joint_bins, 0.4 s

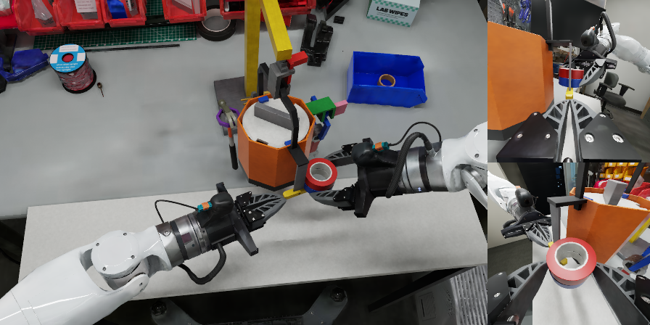R joints 5 -9 7 -112 70 39 53, 392 -108 195, 21 78 -59, 94 -33 -11, 58. L joints -11 -15 33 -130 -87 -12 -16, 366 -42 174, 36 -93 -8, -91 -37 17, 0. Camera 94 51 899, 44 -4 -90, -8 -100 0

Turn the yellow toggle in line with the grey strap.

127 129 127 127 128 126 127 58 124 129 125 127 123 133 128 0
